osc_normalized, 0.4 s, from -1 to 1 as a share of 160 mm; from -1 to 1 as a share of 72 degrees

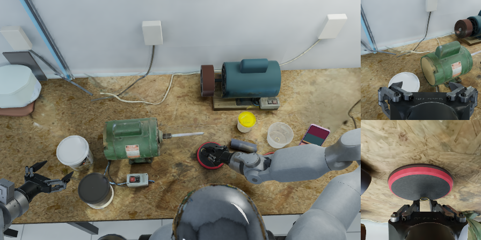R 446 -49 24, 51 59 -63, -76 66 0, 21. L 303 456 280, 74 -30 -60, -39 -92 -1, 102. Camera -41 46 1210, 48 0 -88, -3 -100 -2

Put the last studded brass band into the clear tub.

[0.018, -0.124, -0.007, 0.030, -0.028, -0.073, 0.64, 0.000, 0.000, 0.000, 0.000, 0.000, 0.000, -1.00]
